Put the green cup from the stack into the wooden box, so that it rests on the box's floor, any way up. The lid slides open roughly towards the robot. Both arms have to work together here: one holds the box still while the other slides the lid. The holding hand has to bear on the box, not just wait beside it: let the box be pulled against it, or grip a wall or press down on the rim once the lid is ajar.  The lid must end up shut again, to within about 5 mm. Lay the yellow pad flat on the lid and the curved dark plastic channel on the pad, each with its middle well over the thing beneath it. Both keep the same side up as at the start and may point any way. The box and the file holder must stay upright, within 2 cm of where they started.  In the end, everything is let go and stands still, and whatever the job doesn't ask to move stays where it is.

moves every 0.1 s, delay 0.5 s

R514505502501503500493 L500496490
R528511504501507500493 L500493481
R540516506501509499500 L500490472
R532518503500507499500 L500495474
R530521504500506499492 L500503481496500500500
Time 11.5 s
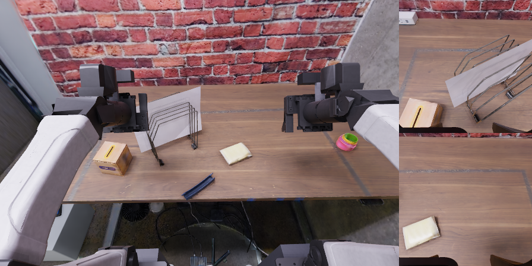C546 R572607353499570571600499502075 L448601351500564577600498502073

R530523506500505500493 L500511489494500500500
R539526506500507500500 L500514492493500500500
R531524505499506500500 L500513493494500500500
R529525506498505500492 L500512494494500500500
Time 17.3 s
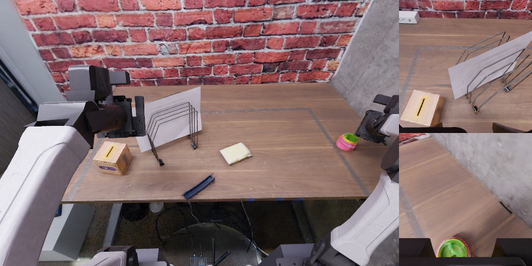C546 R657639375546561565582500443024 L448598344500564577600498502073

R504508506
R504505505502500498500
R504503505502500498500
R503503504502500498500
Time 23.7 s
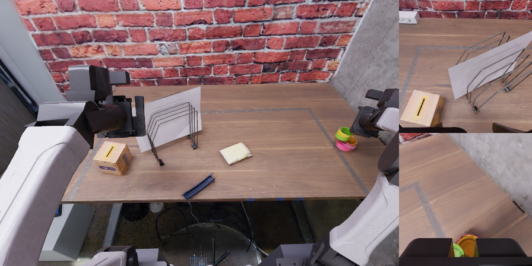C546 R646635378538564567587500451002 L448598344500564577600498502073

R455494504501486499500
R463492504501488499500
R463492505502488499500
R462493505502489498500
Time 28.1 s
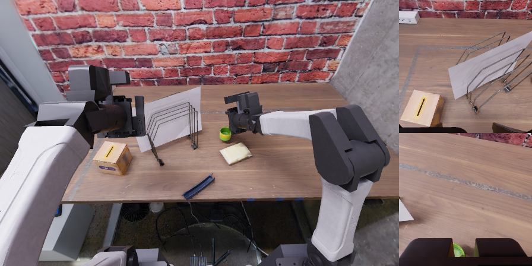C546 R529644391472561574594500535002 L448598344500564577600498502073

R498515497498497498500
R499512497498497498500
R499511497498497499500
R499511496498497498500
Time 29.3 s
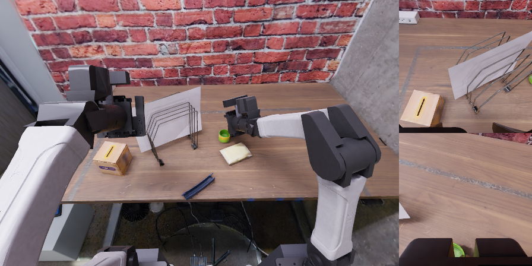C546 R529649392471562573593500537002 L448598344500564577600498502073

R500498501
hold
R500498501
R500498501
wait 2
R500498501500500500523 L489509506500502500483
R500498501500500500523 L479518511500503501483
R500498501500500500516 L471527516499505502494
L480525514498506502508
L483523516500509501480
L481521518502510501480
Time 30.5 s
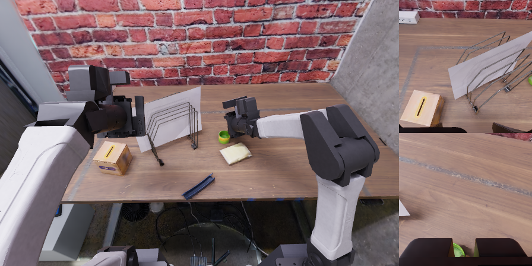C546 R529649392471562573593500538009 L448597344500563577600498502062

L475524521502510502493
L481520517501508502509
R500492500 L483521517501509502480
R500485499 L481521517502509502481
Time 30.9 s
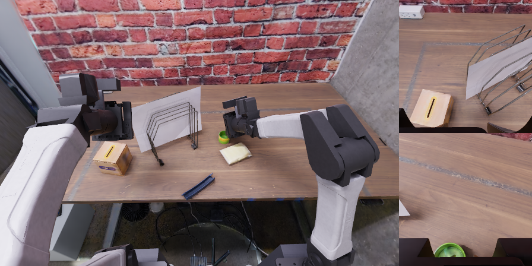C546 R529649392471562573593500538025 L438605347499566575600500502045

R500479498 L475525520502509501493
R501480497 L479523515501507501508
R500476495 L481523516501508501485
R498470493 L481522518502509502487
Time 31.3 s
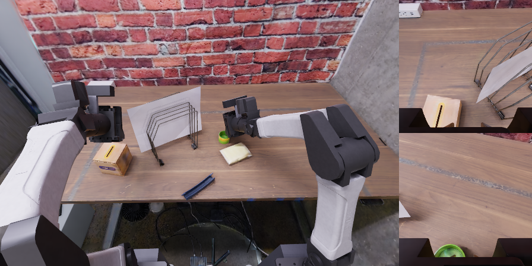C546 R528649392471561573593500538025 L430612352502566575600501497026

R496464493502500501500 L476525522502509502500
R496468494503500501500 L480519517501507502506
R487476485504500503500 L490510521503505502500
R478486476503500504500 L498500528505505502500
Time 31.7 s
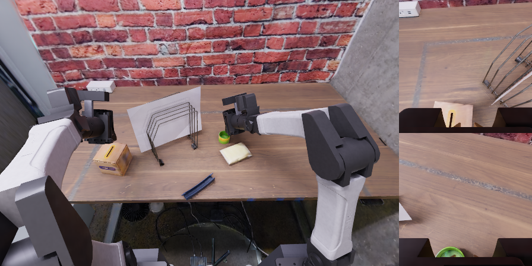C546 R528646392471563572593500538025 L422619357505567575600502492008

R470493467502500505500 L499499535506504502500
R476495473502501505500 L500499531505503501500
R478494476504502506495 L501499519503502500500
R479491478505503507495 L501497510
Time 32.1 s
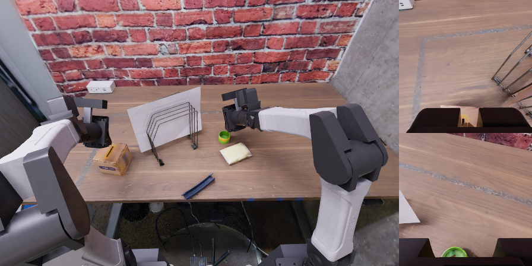C546 R527639392469561573592500539025 L416629360508569572599501488001

R477490474506504508500 L500494508
R480488480506504507500 L500494507
R476488480507503508500 L500495507
R475489481507503508500 L501496506
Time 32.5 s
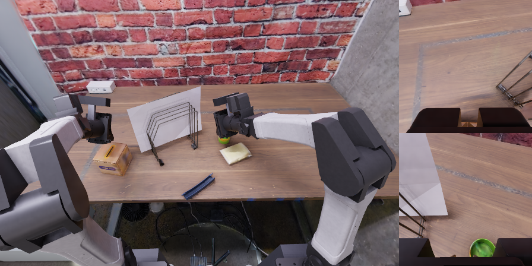C546 R515640381463561570590503544021 L416631367509567573599503485001

R473491477507503508500 L501497505
R479491482506503507500 L502499503
R476490481506502508496 L502500502
R475490482507502508500 L502501501
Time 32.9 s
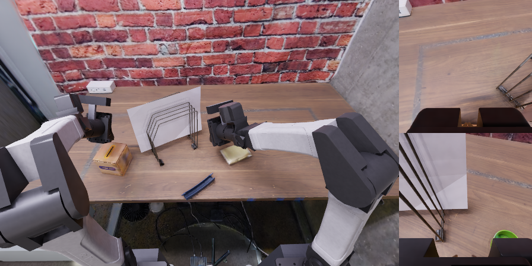C546 R507640373459557571589506546020 L415630368509567574599503485001

R472492480508501509500
R478492484507501508500
R476495484507500508500
R474497485507500508500
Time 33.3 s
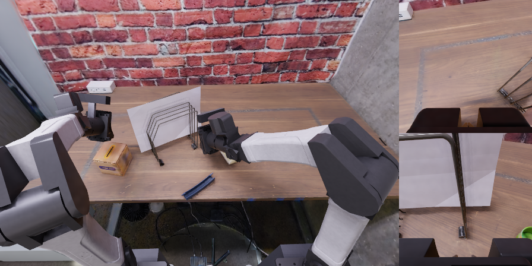C546 R497641365455554571587509548017 L415629369509566575599504485001

R470502483507499508500
R476507486505500506500
R475512484505499505495
R475512485506499505495
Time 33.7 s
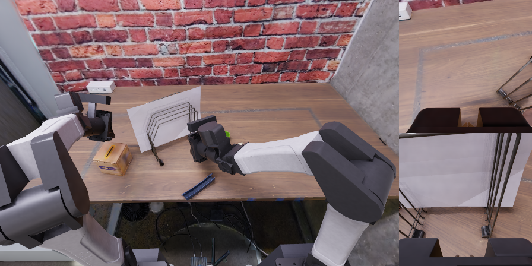C546 R487640358449547572584511553016 L416629369510566575599503484001

R470512484507498506500
R478510487506499505500
R476508486506498505500
R473504488507498506500
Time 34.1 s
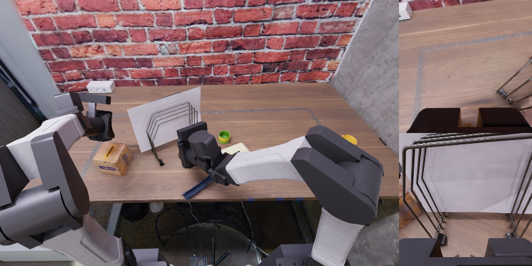C546 R477640353442539572581513558012 L416629369510566575599503484001

R467504486508497507500
R473503490507498505500
R470498490508496506500
R467493493509496508500
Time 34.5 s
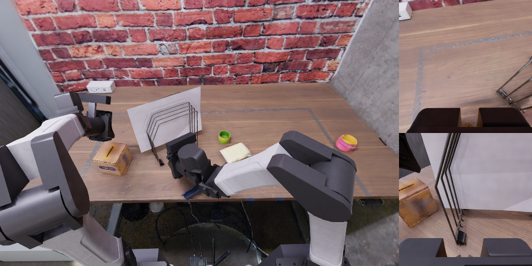C546 R467644347437533570577513563011 L416629369510566575599503484001

R460494492510495510500
R470496494508496507500
R468497491507495507500
R465494493507493509500
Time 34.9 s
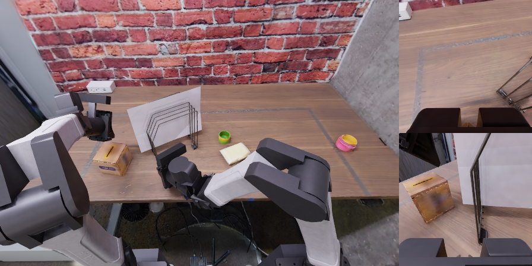C546 R457649341431529567572512568011 L416629369510566575599503484001

R457491494508491511500
R468494493506493508500
R468495492506492508495
R468494493506491508495
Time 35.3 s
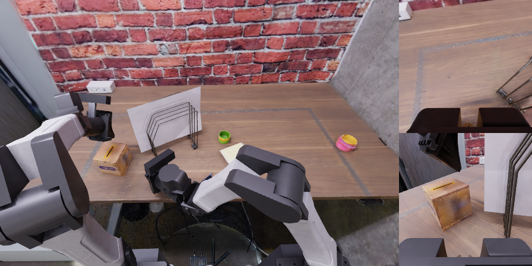C546 R447649338426520564567512573011 L416629369510566575599503484001

R466494495506491508496
R472497495505492506500
R480499494504494505500
R485499498503495503500
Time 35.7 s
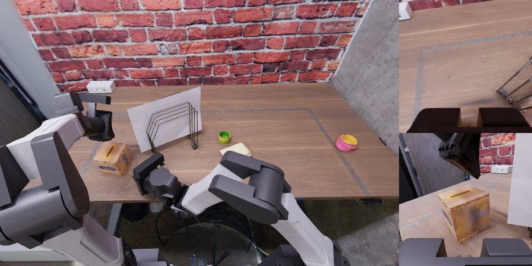C546 R435648337420510560561513578002 L416629369510566575599503484001

R488501502502497502505
R490501505
R492503505
R495507505
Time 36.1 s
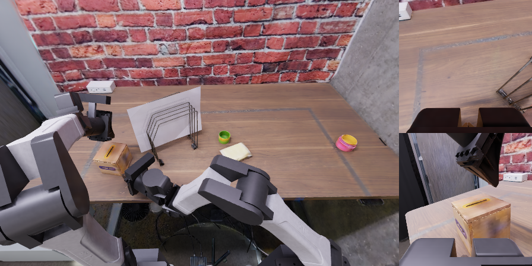C546 R425646337416501554553514583000 L416629369510566575599503484001

R496511506
R496514507499499497500
R498515507499500497500
R501515506499500496500
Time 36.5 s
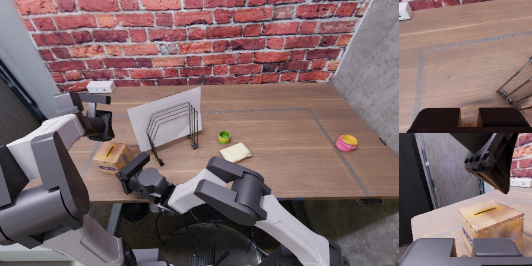C546 R421644338414497551550514585000 L416629369510566575599503484001

R503514505499501496500
R504513505499501497500
R504511505499501497500
R503511505
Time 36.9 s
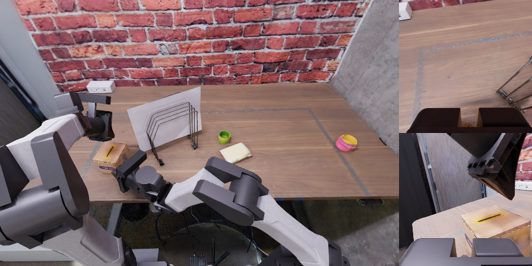C546 R418643338413495550549514586000 L416629369510566575599503484001

R503510504
R502508503
R501505501
hold
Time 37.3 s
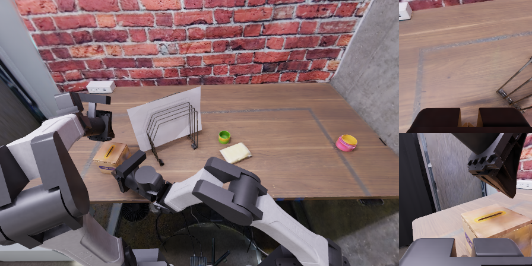C546 R418644339413496550549514586000 L416629369510566575599503484001

hold
hold
hold
R501499503 L500508500498500500500
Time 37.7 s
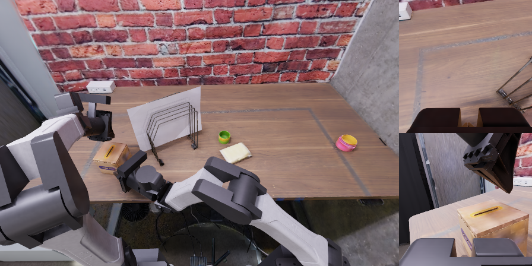C546 R419647340414499551550514586000 L416629369510566575599503484001

R502499506 L501515500496500499500
R502499509 L502523500494500498500
R503500512 L502528499493500498500
R502500509 L501521499494500499500
R501501504 L500512498497499500500
R500502501 L498505494
R499502500 L497504489
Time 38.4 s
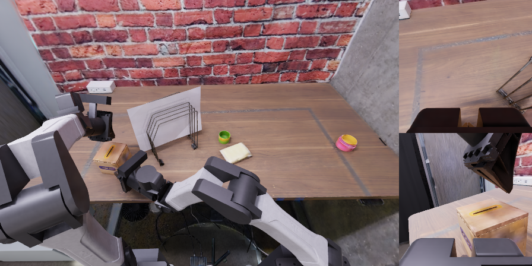C546 R420647341414499551550513586000 L416632369511567573599502484001

L496504481
R500501501 L495503473497499500500
L495504466496499500500
L494504462495500499500
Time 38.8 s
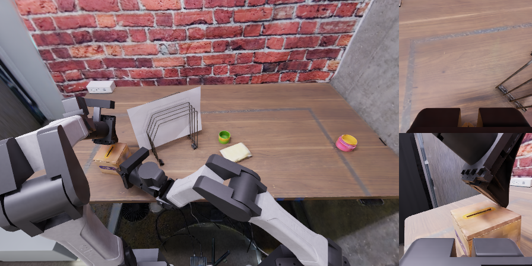C546 R420646343414499551550513585000 L417636370512569571599500483001

R501499502 L495505460495500499500
R501499503 L496506459495500499500
R501499503 L498506459495500499500
R501499503 L499507459494501499500
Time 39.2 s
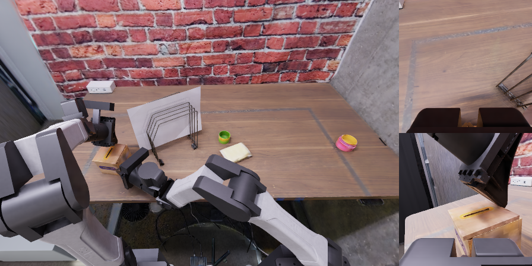C546 R420647343413499550549513586000 L416636367511568572599501484001

R501499503 L499507462494501499500
R501499503 L499507464494501499500
R501499503 L501507472494500499500
R501500503 L502508478494500499500
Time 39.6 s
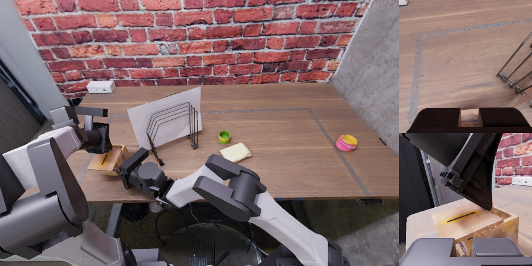C546 R420647342413499549549513586000 L414636359511568573599501484001

R501500502 L503502483496500499500
R501500501 L503497484498500500500
R501500499 L503489484500499500500
R500500497 L503483486502499501500
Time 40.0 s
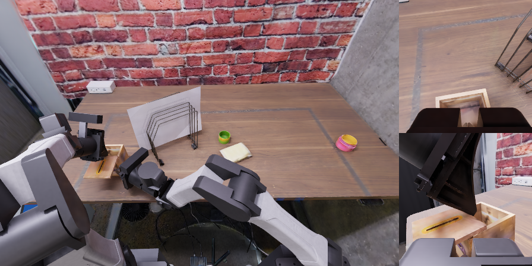C546 R420647343413499549549513586000 L412636352511568573599501484001

R500500496 L502485489
R500500496 L502486491503500501500
R499500495 L502488491503500501500
R499500495 L503487491
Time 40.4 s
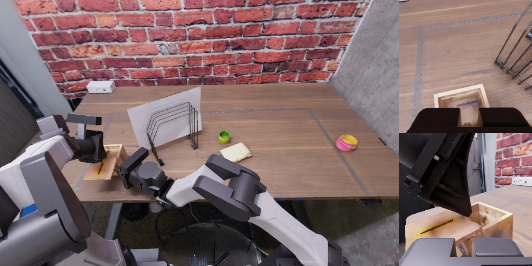C546 R420647343413499550549513586000 L412635350511568573599502484001

R499500495 L503486492503500501500
R499500495 L503487493503500501500
R499500495 L502488493
R499500495 L502489493503500500500
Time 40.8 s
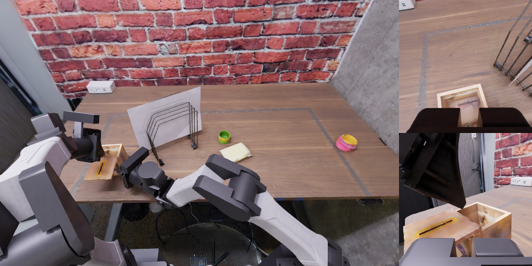C546 R420647343413499550550513586000 L412630349509565575599505484001

R499500495 L502490494
R500500497 L502493494
R501500498 L502495494
L502496494
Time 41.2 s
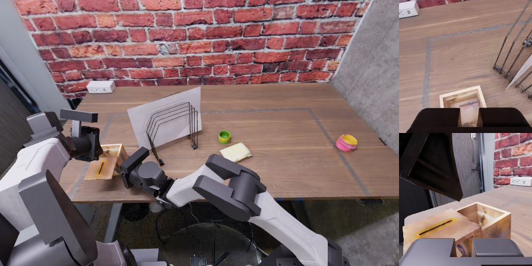C546 R420647344414499551550513586000 L412627349507563577598507484001

L502496494
R499499498 L502496494
R499497498 L502497494
R499497498 L502497495
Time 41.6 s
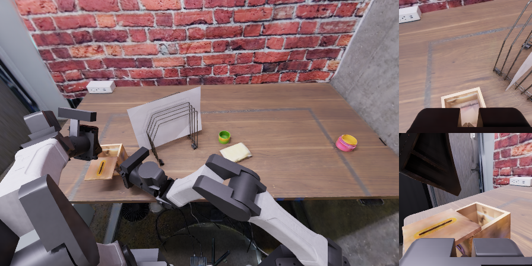C546 R420647344414499551550513585000 L413625349507562578598508484001

R499497499 L502500496
R499498498 L502502497
R499498498 L501503498
R499498499 L500502499
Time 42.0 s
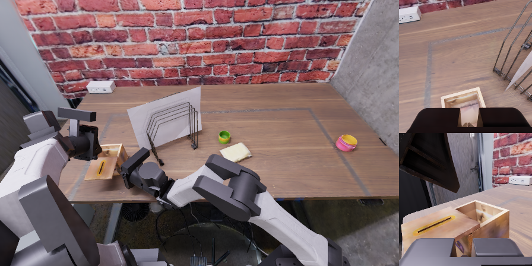C546 R421648344414500551551513585000 L413624349507561579598508485001

R499498499
hold
hold
L520488499498501500505
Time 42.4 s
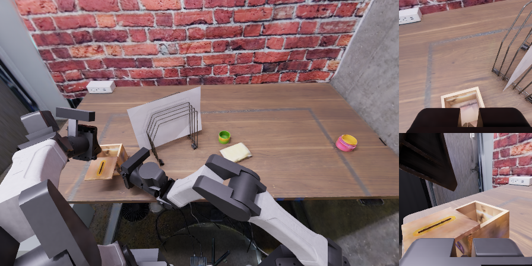C546 R420647344414499551551513585000 L413624348508561579599507485001

L540476497496502500505
L556463496494502500505
L559455496494500500505
L553454494494497500505
L551460491492495499505
L545471490490494499506
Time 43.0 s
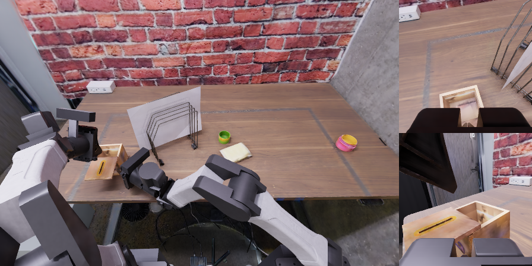C546 R420647343414499551551513585000 L418624347510563577598506483001

L539478492490493499506
L533483494491493500506
L520491496493492500505
L522495500493493501506
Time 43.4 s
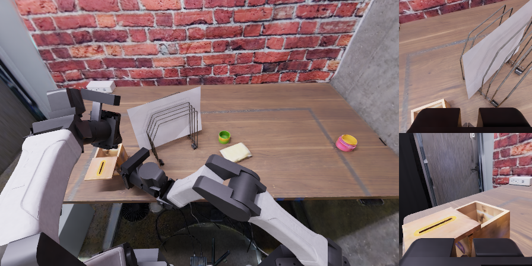C546 R420647343414499551551513585000 L439608347516565574596506474001

L526496503494493501506
L535493507495495501506
L527493507497495501500
L525496509498494501505
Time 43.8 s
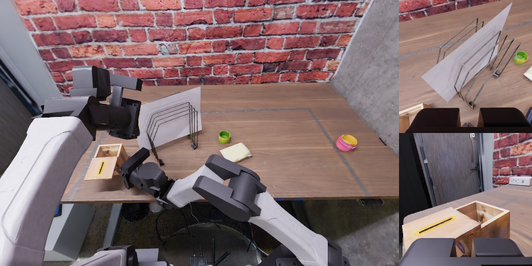C546 R420647343414499551551513585000 L454601345518569570596503472001

L527499511498494501505
L535501514499494501500
L528500513500495501500
L526502515501494501500
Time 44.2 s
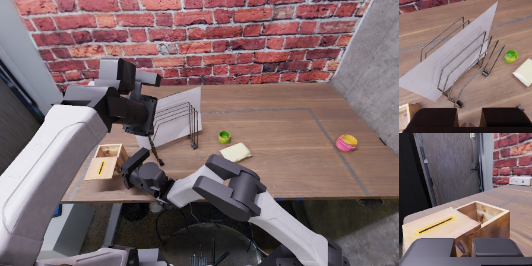C546 R420647343414499551551513585000 L466600345518573566596501472004

L528503519502494500500
L535506523503495500500
L530504521503496500500
L530505524505495499508
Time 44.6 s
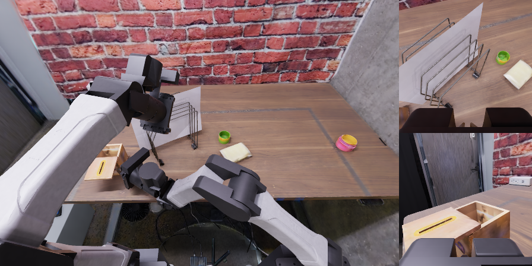C546 R420647343414499551551513585000 L476602346518576563596501472007

L530505527506495499508
L537508530507495499500
L532505526506496499500
L532506526506496499500
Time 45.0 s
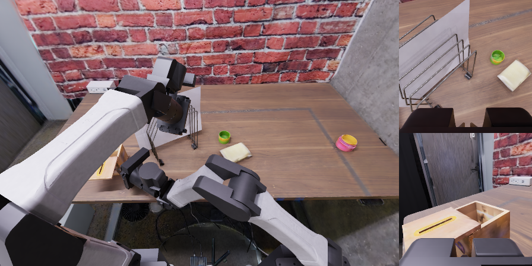C546 R420647343414499551551513585000 L485606348516578561596502473007

L532506528507496498500
L538509531507496498500
L533507525506497498500
L533510525506497498507
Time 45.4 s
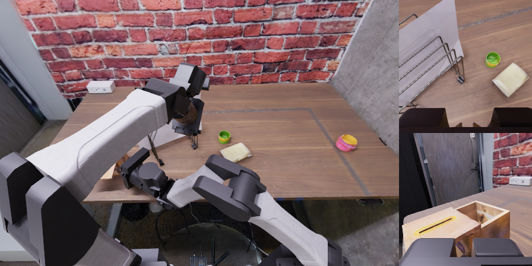C546 R420647343414499551551513585000 L494612352514578560597503474015

L533510527506496498507
L538513531506496498505
L532510527505497498500
L525516526503497498500
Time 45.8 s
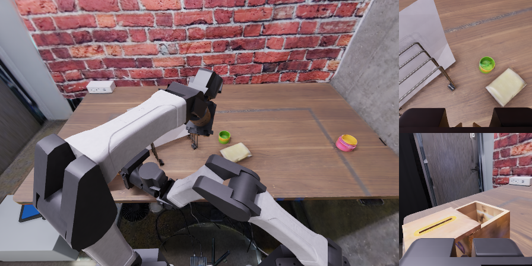C546 R420647343414499551551513585000 L502617357513578561597503475015

L519520528501496498500
L520524533500496498500
L518521528500497498500
L511521525499497498500
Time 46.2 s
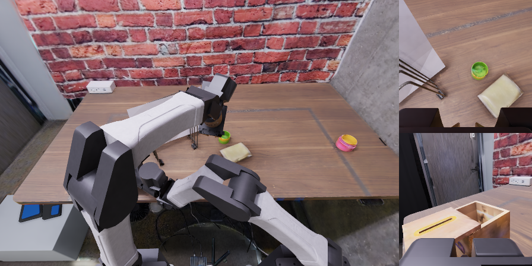C546 R420647343414499551551513585000 L511623362513578562597503476022

L507516522499497498500
L507513522500498497500
L507514520500498497500
L507514516499499498500
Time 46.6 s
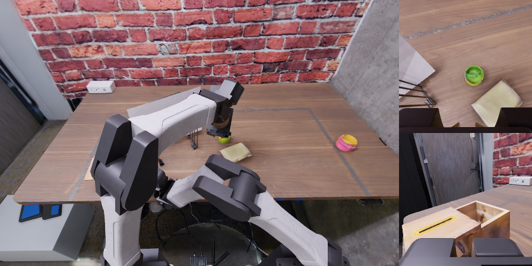C546 R420647343414499551551513585000 L515631367511580559597503477022

L509512516
L509510515500499498500
L507509514
L506509514500499498500
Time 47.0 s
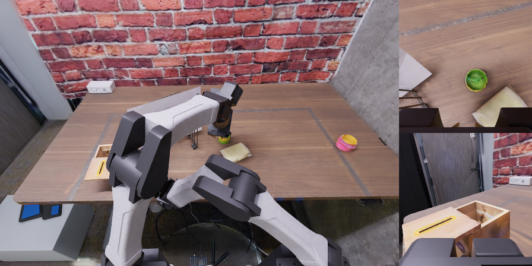C546 R420648343414499551551513585000 L515635371510582557598503479022

L506510513
L506508512
L506507510
L507504509
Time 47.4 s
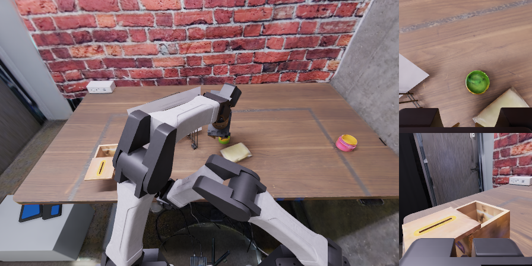C546 R420648343414499551551513585000 L516638373510583555598502479022

L506503509
L506503510
L506503510
L506502509
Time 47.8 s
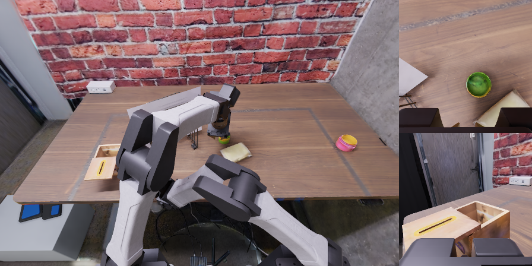C546 R420647343414499551551513585000 L515640374510583554598501480022

L504501506
L502499503
L501498502
L500499501
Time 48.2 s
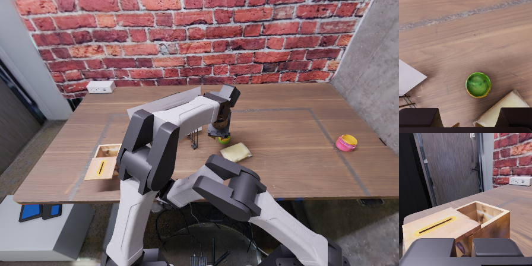C546 R420647343414499551551513585000 L516641375511583554598501480022

hold
hold
hold
hold
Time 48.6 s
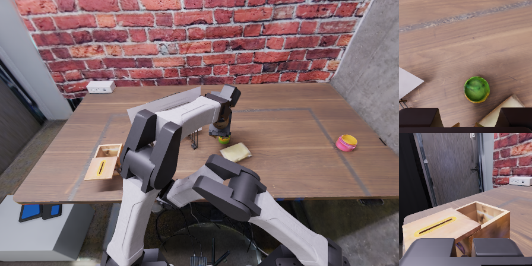C546 R420647343414499551551513585000 L517641376511583555598500480022

L501504512
L502507523
L502507522
L498511518497500502500
L497512512496501503500
L500511512496502502500
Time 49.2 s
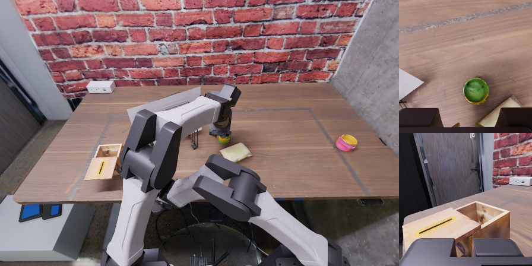C546 R420647343414499551551513585000 L518641377512582556598500480022

L499511506496503502500
L497513501496503503500
L497514497496503503500
L498514496496503503500
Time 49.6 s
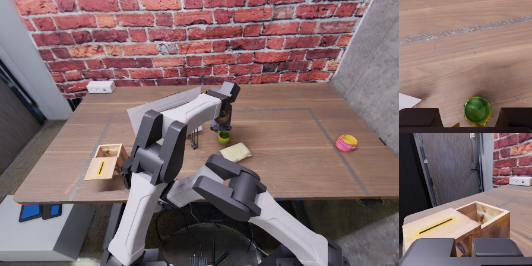C546 R420647343414499551551513585000 L519642387511580558599498483022

L498514497496503502500
L499513498497502502500
L499513499498502502500
L499510500498502501500
